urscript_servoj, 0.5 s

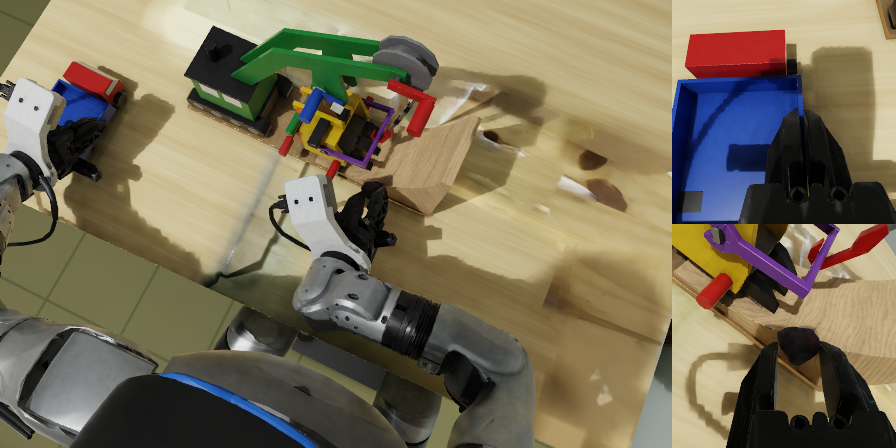R joints -50 -7 82 0 71 36 -85, 287 30 63, 88 4 -47, 35 -73 59, 27. L joints 14 72 -16 40 -71 -11 -36, 226 415 32, 81 -3 -58, -3 -100 1, 3. Camera 107 -5 712, 19 9 -98, 43 -90 0
servoj([-0.8743, -0.1205, 1.4279, -0.0021, 1.2382, 0.6348, -1.4815]) # right
rq_move(173) # right
servoj([0.2450, 1.2531, -0.2840, 0.6997, -1.2366, -0.1870, -0.6280]) # left
rq_move(246) # left

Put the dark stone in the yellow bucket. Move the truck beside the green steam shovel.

servoj([-0.9389, -0.0781, 1.3965, 0.1805, 1.2120, 0.5991, -1.3365]) # right
rq_move(222) # right
rq_move(255) # left
